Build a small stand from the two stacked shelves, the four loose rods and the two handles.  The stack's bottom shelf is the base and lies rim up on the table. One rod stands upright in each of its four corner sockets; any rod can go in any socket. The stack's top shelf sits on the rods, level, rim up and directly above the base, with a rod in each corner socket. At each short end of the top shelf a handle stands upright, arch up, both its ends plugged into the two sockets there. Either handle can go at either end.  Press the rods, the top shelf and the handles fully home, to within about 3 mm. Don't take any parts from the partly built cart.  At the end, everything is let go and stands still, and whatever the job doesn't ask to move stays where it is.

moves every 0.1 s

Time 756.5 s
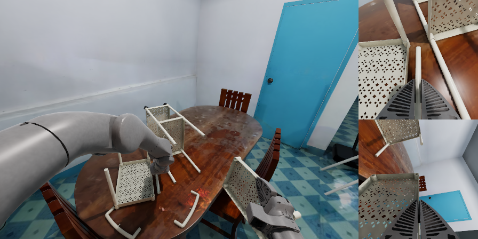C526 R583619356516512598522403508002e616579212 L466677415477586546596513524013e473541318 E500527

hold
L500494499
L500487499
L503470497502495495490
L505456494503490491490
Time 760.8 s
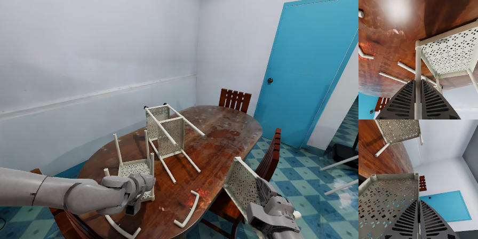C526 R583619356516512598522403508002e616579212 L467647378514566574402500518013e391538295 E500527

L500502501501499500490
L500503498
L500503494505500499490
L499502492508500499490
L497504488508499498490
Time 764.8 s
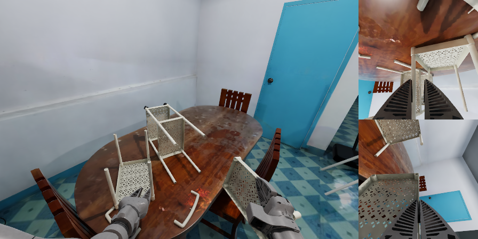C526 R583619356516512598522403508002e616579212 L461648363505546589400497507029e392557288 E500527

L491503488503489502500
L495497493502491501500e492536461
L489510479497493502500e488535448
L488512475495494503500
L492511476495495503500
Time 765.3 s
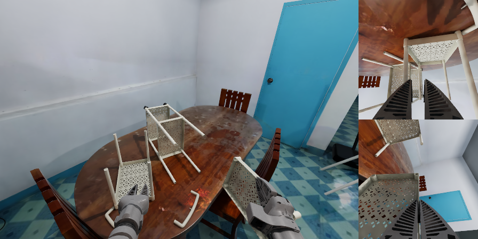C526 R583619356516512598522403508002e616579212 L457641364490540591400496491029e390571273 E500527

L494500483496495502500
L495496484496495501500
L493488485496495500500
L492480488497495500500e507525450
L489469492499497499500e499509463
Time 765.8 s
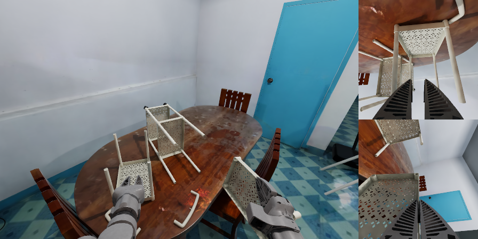C526 R583619356516512598522403508002e616579212 L450627364480538590402495481029e389577254 E500527

L487464495500499497500
L481457505505503497500
L475454511508505497500e471443484
L475467508508508498500e475434480
L479484501506510498500
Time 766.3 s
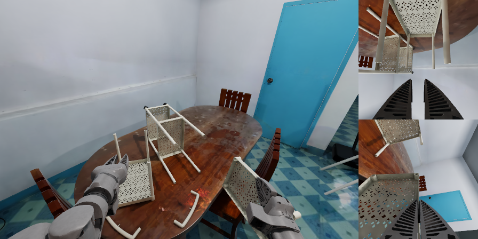C526 R583619356516512598522403508002e616579212 L438602370488525596401503487029e380558243 E500527

L479497498504510498500
L479501497503511498500e496479450
L473503496503512498500e500498429
L459504494503510499500
L459498496504511500500
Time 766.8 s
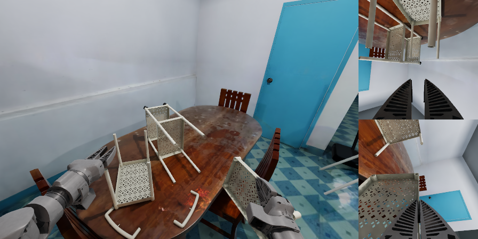C526 R583619356516512598522403508002e616579212 L428594372510513599401505509029e378545224 E500527

L460490498505512500500
L459488498504512500500
L458484499504513500500
L459482498504514501500
L459481497504514502500
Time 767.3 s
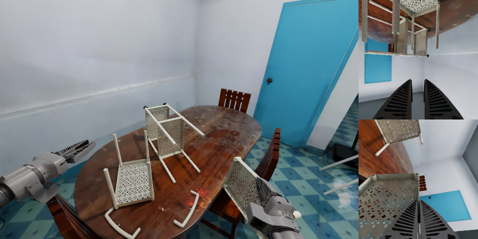C526 R583619356516512598522403508002e616579212 L410586370535505594406502535029e379542215 E500527

L469483498504510502500
L479486500503506501500
L491491501501503500500
L497494502
L501498502
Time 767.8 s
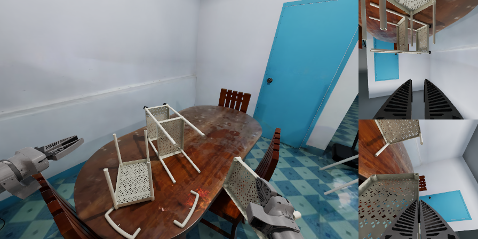C526 R583619356516512598522403508002e616579212 L402581370542503591409499542029e378541217 E500527

hold
hold
hold
hold
hold
hold
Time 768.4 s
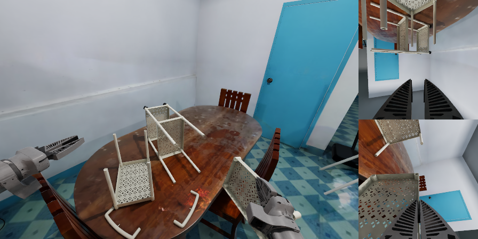C526 R583619356516512598522403508002e616578212 L402581370542503591409500542029e378541217 E500527

hold
R494496499502498504499
R489490498504496508499
R476483499505491515499
R466477500506487520499
R456476505503484522499
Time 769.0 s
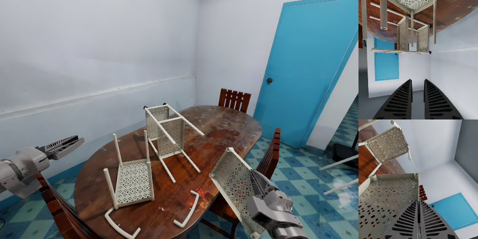C526 R573609358501504600543410504002e619574210 L402581370542503591409500542029e378541217 E500527

R454478510500483523499
R449478516496483522499
R448479520494484521499
R445477523493486520499e497519521
R444474525493487520499e492528527
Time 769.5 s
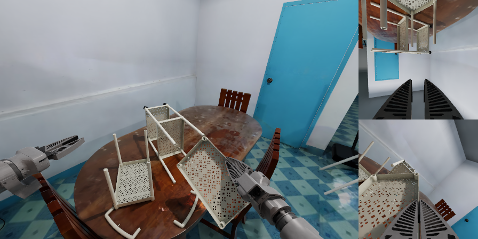C526 R548601366472510595569434528002e620575217 L402581370542503591409500542029e378541217 E500527

R443474526492491521499
R442474527491494521499
R444474529491497519499
R446474529491499519499
R447476527491501519499
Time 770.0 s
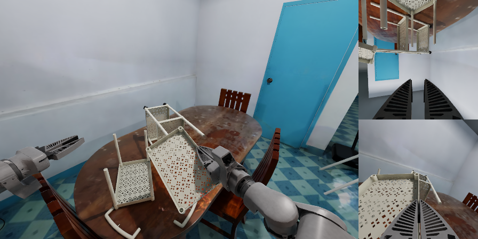C526 R519596377460518590584469544002e605595236 L402581370542503591409500542029e378541217 E500527

R447479527491503519499
R447484528490505518499
R446487528489506518499
R445490529488507516499e407516537
R444494529488507514499e406504532
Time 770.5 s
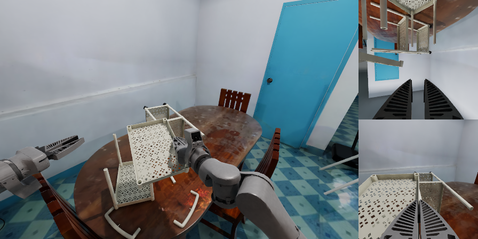C526 R493593390463525590593502537002e568608256 L402581370542503591409500542029e378541217 E500527

R443499528489506511499
R446502529489506508499
R449507531489505502499
R448509532490504498499
R452511530491502494499
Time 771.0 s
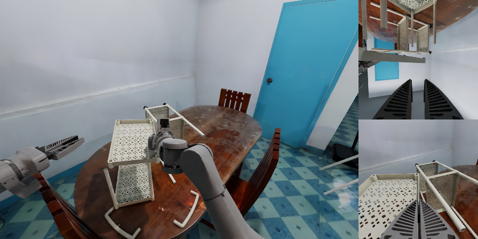C526 R469599404471541586596513526002e535600271 L402581370542503591409500542029e378541217 E500527

R456512528492501492499
R471510519496500493499
R482507511498499495499
R494505506
R497502502
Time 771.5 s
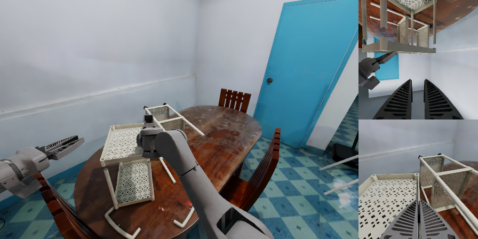C526 R459604411475549583596506526002e525589280 L402581370542503591409500542029e378541217 E500527

hold
Re505502503
Re505502503
R502500502
hold
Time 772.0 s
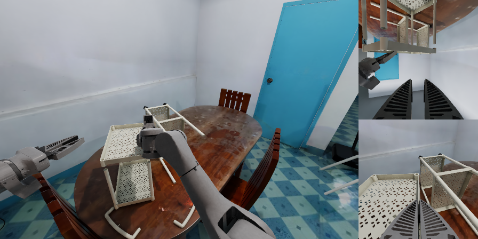C526 R459605411475549583596506526002e526590281 L402581370542503591409500542029e378541217 E500527

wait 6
R500501500
R500502501
R500503501
R500504500
R500506500500500499499
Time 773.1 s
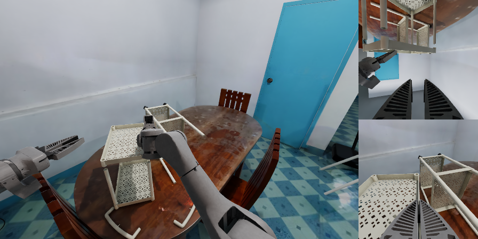C526 R459605411475549584596506526002e527590281 L402581370542503591409500542029e378541217 E500527

R500508500501500498499
R500508500
R501508500
R501507500
R501507500
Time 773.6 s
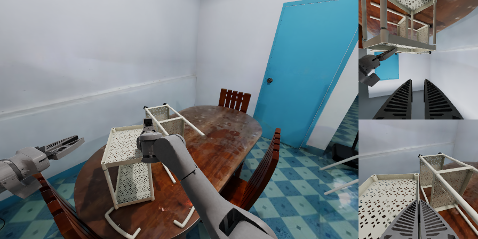C526 R459608411476548584597504526002e528591280 L402581370542503591409500542029e378541217 E500527

R501504500
R501503500e504501503
Re504501503
R502500501
hold
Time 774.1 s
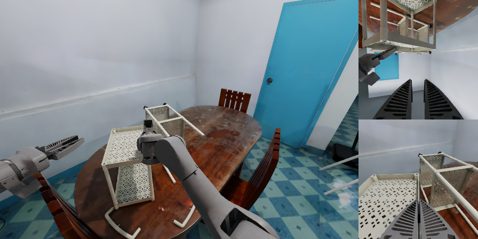C526 R459609411476548584597504526002e529591281 L402581370542503591409500542029e378541217 E500527

hold
hold
R499496500499500501499
R499492500499500502499
R499492501
R499495500
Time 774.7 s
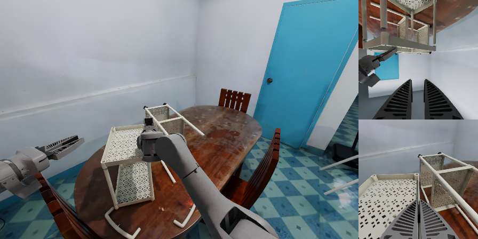C526 R459607411475549584597506526002e528591281 L402581370542503591409500542029e378541217 E500527

R500500500
R500503500500499499499
R500505500
R499506500
R499505500
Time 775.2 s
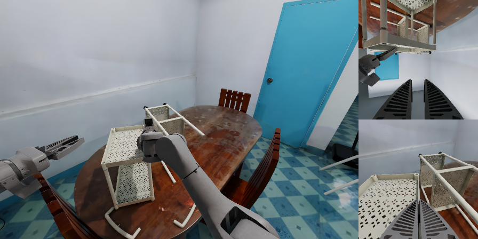C526 R459608411475549584596505526002e529591281 L402581370542503591409500542029e378541217 E500527

R500503500
hold
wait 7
R500501500
R500502500
R500503500
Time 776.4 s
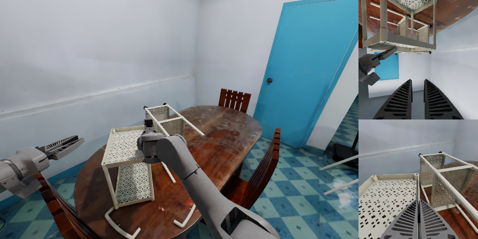C526 R459609411475549584596505526002e529591281 L402581370542503591409500542029e378541217 E500527

R500504500
R500505500
R500505500
R501504500
R501503500
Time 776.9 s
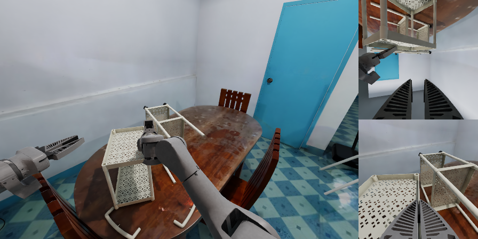C526 R459611411475549584596505526002e530592280 L402581370542503591409500542029e378541217 E500527

R500502500
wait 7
R500502500
R500503500
R500506499
R501508499
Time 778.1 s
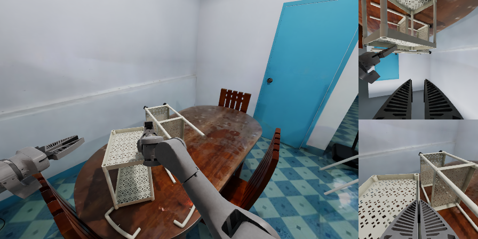C526 R458612411475548584596505526002e530592280 L402581370542503591409500542029e378541217 E500527

R502509498
R502510498
R502509498
R502508498
R502508497
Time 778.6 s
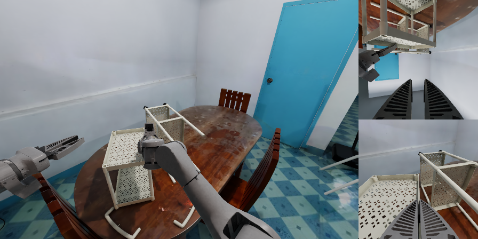C526 R459613411474547584596505526002e531593279 L402581370542503591409500542029e378541217 E500527

R501508497
R501508497
R501508498
R501508498
R501508497
R501508497
R501508498
R501506498 L506502497498497497500
R501504499 L513505495496495494500
R501503500499500499523 L528514487491489487500
R501501501499500499523 L538520483487485482500
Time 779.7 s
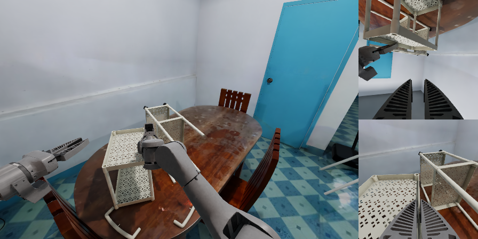C526 R458613411475548584596505526007e531593279 L407583369534505594406510534029e380540212 E500527

R502496499499500499517 L549528476483485478500
R502490496 L552534474481485476500
R504479489500497499500 L553538472480486475500
R506471485501495498500 L551539473480488475500
R514472484506485491505 L549542473480490475500
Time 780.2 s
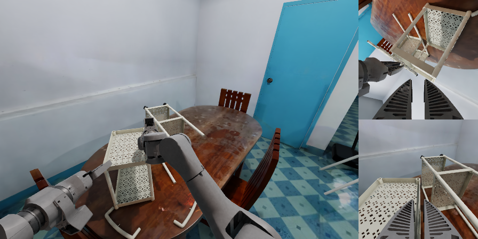C526 R460605408473548583595503530023e531593280 L431602356515528595416554497029e382542206 E500527

R518475484511476485505 L548541475480492475500
R528485486514471478500 L543542476478493478500
R533494487516470475500 L540542477477493481500
R539509487516471473500 L534543480475494486500
R543516488516473473500e607454524 L528543483474494491500
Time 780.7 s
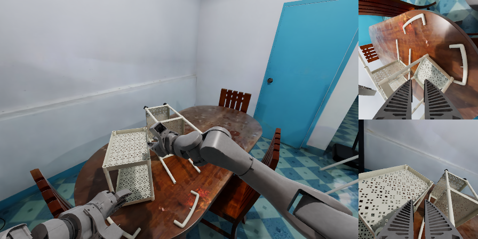C526 R468604395445546570558460571027e576589294 L453631340518565574444569453029e380551218 E500527

R545527484514475471500e589448513 L517539489475495498500
R547531482513477470500 L506532496477496502500e496511567
R545536477510478469500 L492527504482496506500e500508562
R543537475508479468500 L485523510485495508500
R540536475508480466500 L476524513486494509500
